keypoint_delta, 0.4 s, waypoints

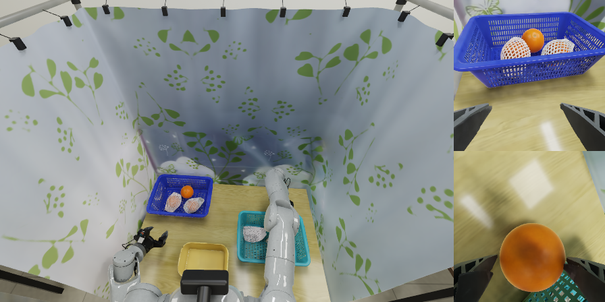R 309 1107 551, 30 93 -21, 71 -36 -61, 79. L -368 1051 409, 23 58 78, 96 -1 -28, 79. Camera 1170, -1 74 68, 100 1 0

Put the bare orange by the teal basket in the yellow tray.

R503504499530486475472515525
